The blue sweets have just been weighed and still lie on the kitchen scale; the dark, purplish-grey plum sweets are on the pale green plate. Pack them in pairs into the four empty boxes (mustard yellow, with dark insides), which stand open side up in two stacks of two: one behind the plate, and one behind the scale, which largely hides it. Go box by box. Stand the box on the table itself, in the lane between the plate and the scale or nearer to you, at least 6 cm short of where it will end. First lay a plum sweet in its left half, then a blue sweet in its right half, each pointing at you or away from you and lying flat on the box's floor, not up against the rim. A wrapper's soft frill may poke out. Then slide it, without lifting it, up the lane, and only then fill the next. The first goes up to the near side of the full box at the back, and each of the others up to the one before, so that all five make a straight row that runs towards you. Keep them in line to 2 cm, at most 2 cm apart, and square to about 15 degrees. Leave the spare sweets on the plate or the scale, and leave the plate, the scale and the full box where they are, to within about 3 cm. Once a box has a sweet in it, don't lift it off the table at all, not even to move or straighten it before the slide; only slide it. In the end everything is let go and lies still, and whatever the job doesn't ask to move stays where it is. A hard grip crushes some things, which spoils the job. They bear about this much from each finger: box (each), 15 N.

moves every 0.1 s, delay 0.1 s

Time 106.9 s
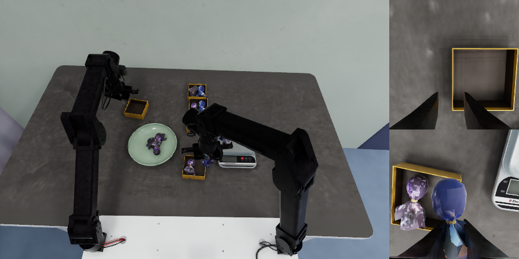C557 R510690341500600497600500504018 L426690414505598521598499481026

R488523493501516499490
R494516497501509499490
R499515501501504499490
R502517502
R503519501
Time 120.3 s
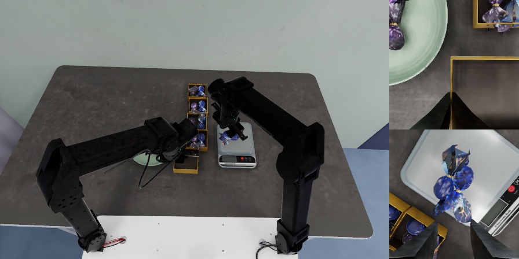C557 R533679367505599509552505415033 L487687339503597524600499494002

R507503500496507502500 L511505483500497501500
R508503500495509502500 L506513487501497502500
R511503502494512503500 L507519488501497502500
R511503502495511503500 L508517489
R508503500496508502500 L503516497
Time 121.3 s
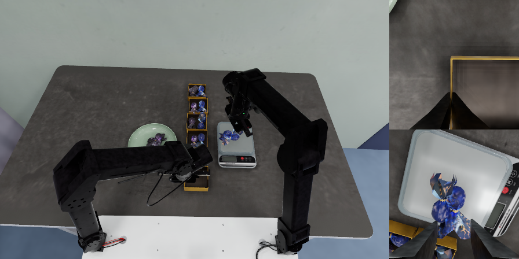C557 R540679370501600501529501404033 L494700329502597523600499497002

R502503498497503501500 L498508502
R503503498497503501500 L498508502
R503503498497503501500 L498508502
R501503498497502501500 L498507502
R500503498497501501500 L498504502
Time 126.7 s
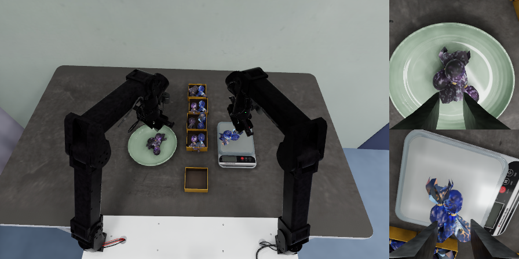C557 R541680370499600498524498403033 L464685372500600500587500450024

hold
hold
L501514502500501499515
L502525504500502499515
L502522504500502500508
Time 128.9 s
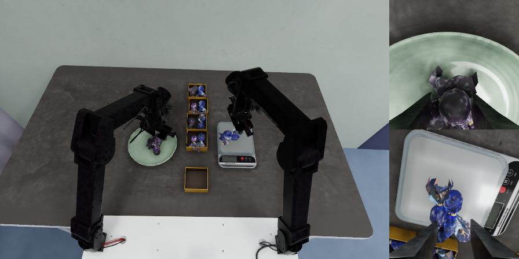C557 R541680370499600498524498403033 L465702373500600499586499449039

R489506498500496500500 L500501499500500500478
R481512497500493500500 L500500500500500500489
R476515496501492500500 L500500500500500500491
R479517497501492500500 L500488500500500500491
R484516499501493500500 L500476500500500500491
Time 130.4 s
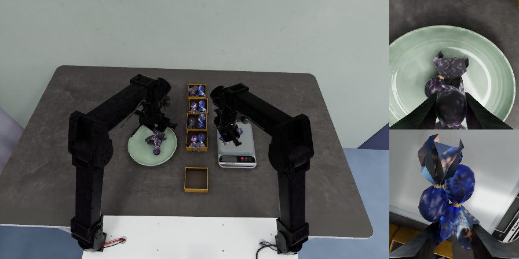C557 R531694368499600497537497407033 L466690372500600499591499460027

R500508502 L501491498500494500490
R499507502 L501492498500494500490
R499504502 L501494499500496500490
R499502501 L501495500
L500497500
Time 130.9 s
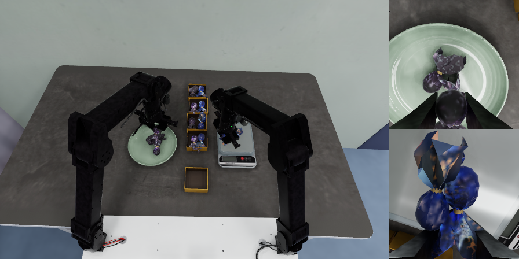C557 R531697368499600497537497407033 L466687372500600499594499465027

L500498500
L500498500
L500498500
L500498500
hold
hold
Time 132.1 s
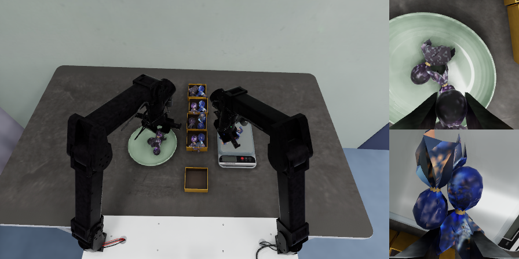C557 R531697368500600498537498407022 L472687365501600499595499469027

R499500500500499500485 L522504476501493500490
R500489500 L523504476501492500490
R500479500 L523504475501492500490
R500474500 L523504476501492500490
R500478499500496500490 L523503476501492501490
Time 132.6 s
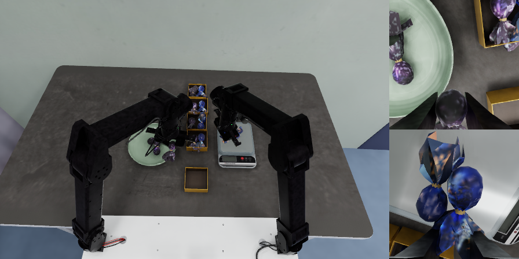C557 R531692368500600498537498407022 L484688352501600499598499479027

R499483498500491500490 L523503475501492501490
R499486498500489500490 L522504475500493501490
R498487498500486500490 L521506476501492501490
R498488498501485500490 L522509475501492501490
R498490498501486501490 L519510478501493501490
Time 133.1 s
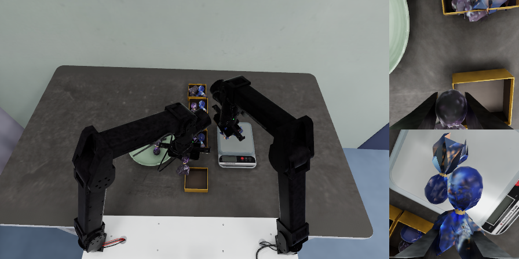C557 R531686367500600496553497415022 L496690339501600500599499489027

R498488499501483501490 L513516485501494501490
R498487499501481501490 L508523491501495501490
R498490499501487501490 L504518496501497501490
R498494499500494500490 L501516500
R498497500 L499517502
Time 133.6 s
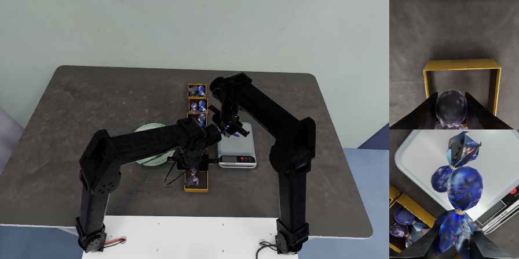C557 R530682366500600497569497428022 L501696334502600501600498494027

R499499501 L498518502
L498515502
L498512502
L498511502
L497511502
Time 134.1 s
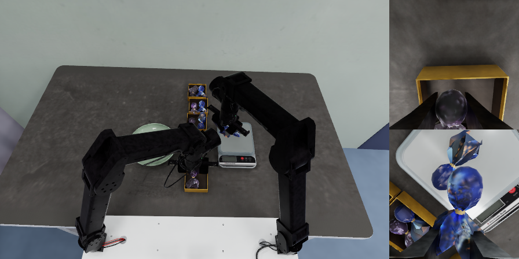C557 R530682366500600496570497428022 L501702334502600501600498494027

L497512502
L497511502
L497508502
L497505502
L497504502
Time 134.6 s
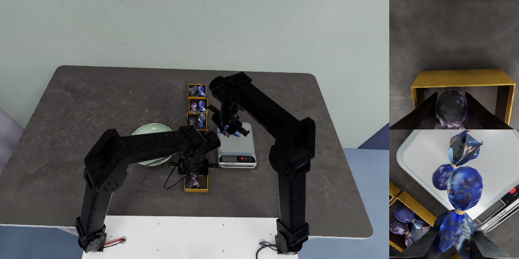C557 R530681366500600496570497428022 L501704334502600501600498494027

L497504502
L496504502
L497503501
L499501501
hold
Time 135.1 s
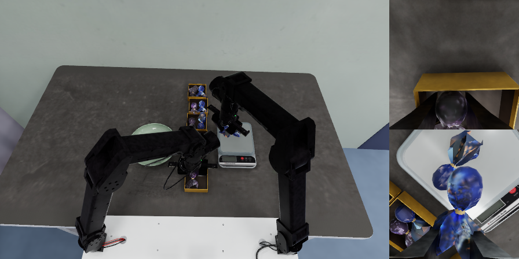C557 R530681366500600496570497428022 L501705334501600501600499495027

hold
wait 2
L500500500500500500514
L500500500500500500506
hold
hold
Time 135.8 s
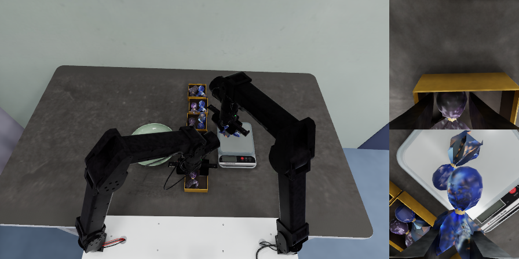C557 R530681366500600496570497428022 L501706334500600501600500495033

hold
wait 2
L500485500
L500470500
L494461500
L488462499
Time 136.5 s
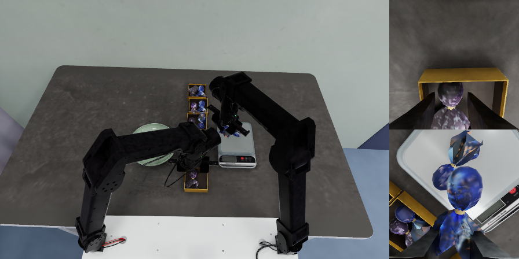C557 R530681366500600497570497428022 L501697335501600502600499495033

L489476499
R496501493500495500490 L481484500501500501500
R492503486500490500490 L471486501503500501500
R490502482501488501490 L464483503504499500500
R494500490501492501490 L478490502
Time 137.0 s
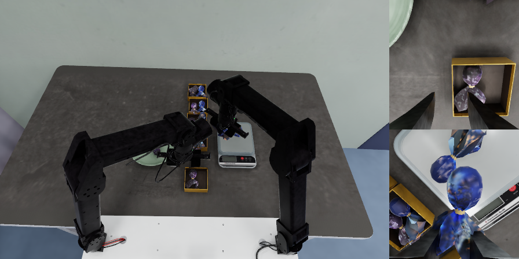C557 R528683362501600496576497435022 L490687335500600505600500496033

R494500490501492501490 L478493502502500500500
R492503486500490500490 L471493501503500500500
R489503481500487500490 L463489504504499500500
R492501487500490501490 L476492503503500499500
R493500488501491501490 L476493502503501499500
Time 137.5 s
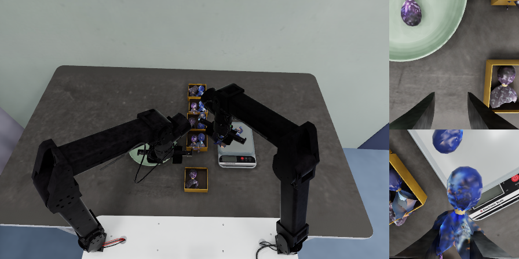C557 R524684355501600496586497449022 L476683337500600509600500497033

R492502485501490501490 L470492502503501499500
R489503481500487501490 L464489504504500500500
R492501488500491501490 L476492502
R493501488500491501490 L476493501502500500500
R492502484501489501490 L470492501503500499500
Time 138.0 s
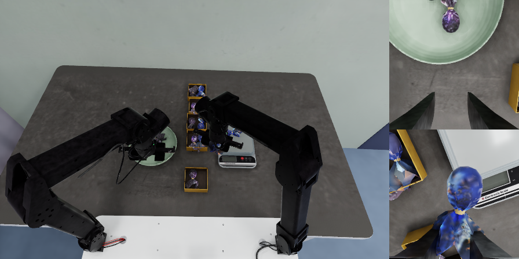C557 R521686349501600497593497462022 L463679338500599514600501498033

R489502481500487501490 L465489502504500499500
R492501488501491501490 L477493501
R491503484500488501490 L491498500
R487504476500483500490
R482505469500479501490 L501500498
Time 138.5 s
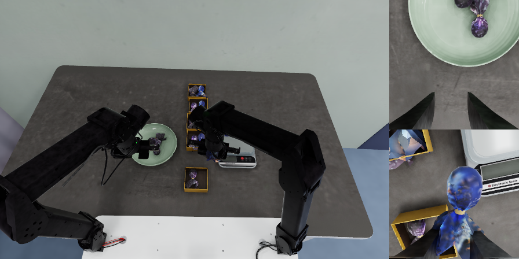C557 R516688340502600497599497483022 L453676339500599517600501498033

R482506468501479501490 L501500498
R484508471501480501490 L502499499
R485510473500480501490
R488515480500484501490
R491519486500488501490
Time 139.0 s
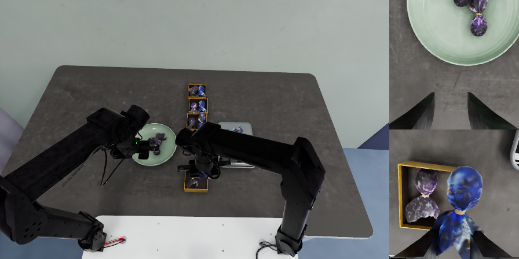C557 R509693325503600497599497516022 L453676338500599517600500498033

R494513493501494501490
R497513498
R498514500
R499515500
R499512500
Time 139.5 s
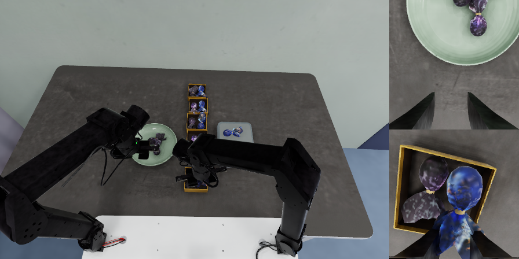C557 R508700324503600498598497521022 L453676338501599517600500498033

R499510500
R499508500
R499508500
R499508500
R500508500
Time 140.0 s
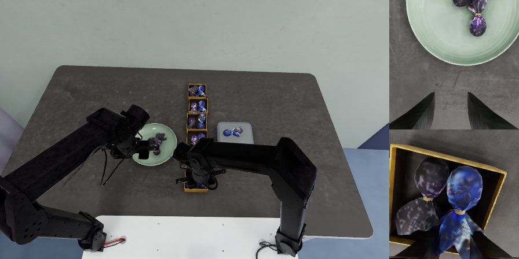C557 R508705323503600498598498521022 L453676338501599517600500498033

R500505500
R500502500
hold
hold
hold
R500500499499500501514 L500500500500500500540
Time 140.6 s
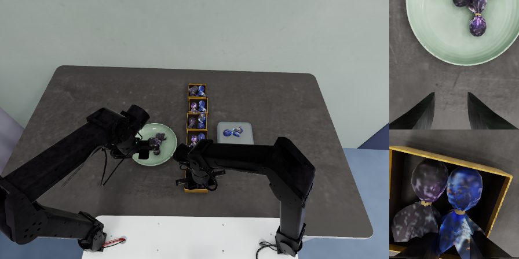C557 R507706323503600498598498521022 L453676338501599517600500498033

R500500499499500501507 L500500500500500500540
L500500500500500500540
L500500500500500500521
L500500500500500500508
L500500500
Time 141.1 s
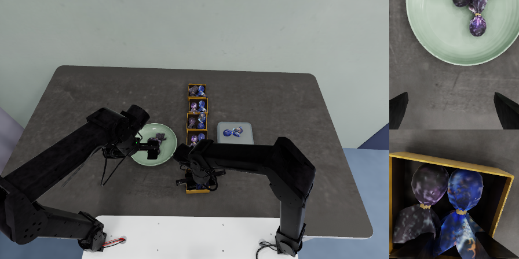C557 R508706323502600498598499521029 L453676338501599517600500498087

hold
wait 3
R500488500
R500475500
R499471498
R499474494501501499500
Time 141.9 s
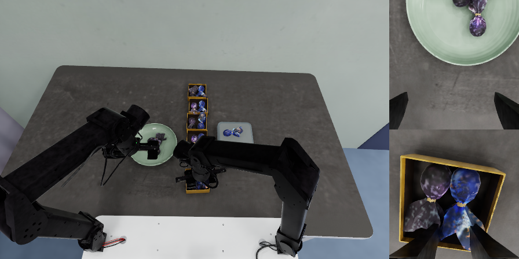C557 R507699324500600498598500521029 L453676338501599517600500498087

R498484488506506499500
R496491486511511499500
R495499485513514500500
R494502486515515501500
R494506489514514501500
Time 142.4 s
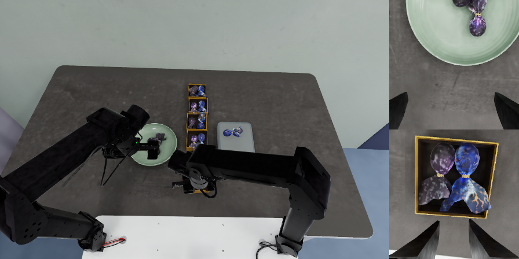C557 R505695316502599512600497508029 L453676338501599517600500498087

R494509493514513501500
R497513500510509501500
R499514504507505500500
R499512506505502500500
R499509505504501500500
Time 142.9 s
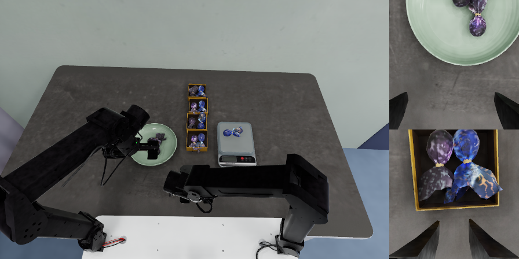C557 R504701314503597524600498498029 L453676338501599517600500498087

R500508504504501500500
R500508504504500499500
R500507504503500499500
R500507504503500500500
R501505503
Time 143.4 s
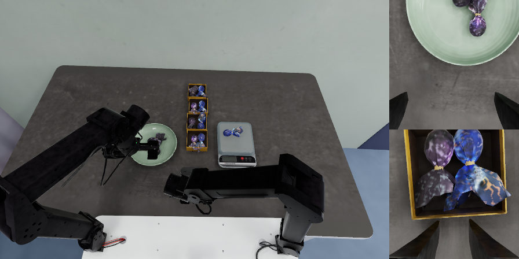C557 R503704315502596527600499497029 L453676338501599517600500498087

R501503503
R500501503
R501500502
R501500502
R501500502
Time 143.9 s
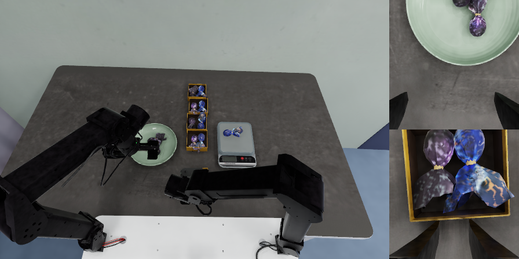C557 R504705315502596528600499498029 L453676338501599517600500498087

hold
hold
hold
hold
R500500504500500500523
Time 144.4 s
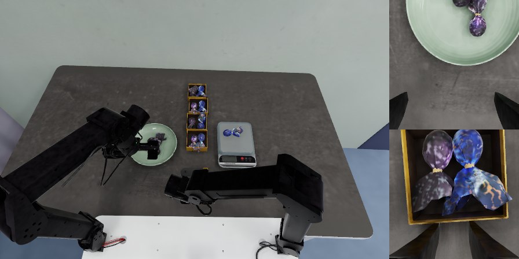C557 R504705315502596529600498497029 L453676338501599517600500498087

R501500508500500500523
R500500513500500500513
R499500515
R499500525
R499500533
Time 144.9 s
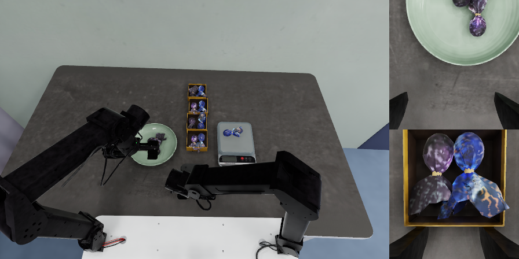C557 R504705322503596529600497497051 L453676338501599517600500498087

R499500538
R498501536
R498501521
R498500512
R497500510
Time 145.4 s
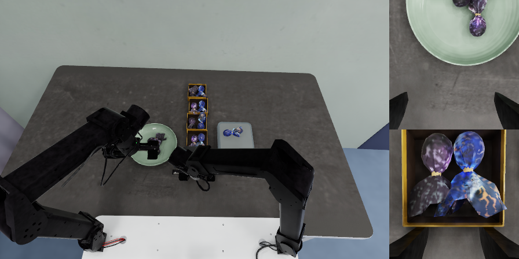C557 R504705336503596529600497497051 L453676338501599517600500498087

R498500508
R499501503
R498495492
R498488484
R500473484502500501500
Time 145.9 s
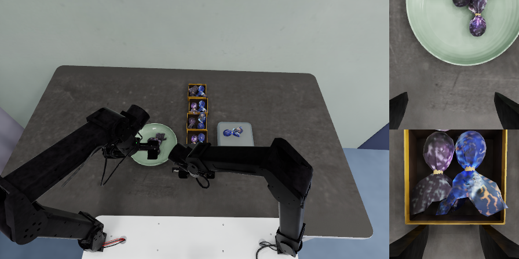C557 R504704336503596529600498498051 L453676338501599517600500498087

R504463489504501500500
R507453492506501500500
R508448492506501500500
R508446491506501499500
R509446490505501499500
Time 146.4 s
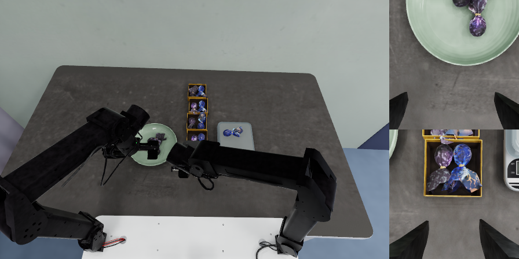C557 R505681331502593538600499498051 L453676338501599517600500498087

R507468493503501499500
R505489497
R502501499
hold
hold
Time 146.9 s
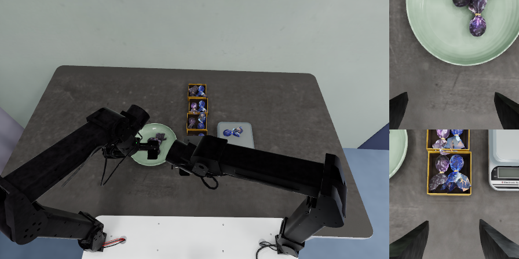C557 R507673329502592540600498498051 L453676338501599517600500498087

hold
hold
hold
hold
hold
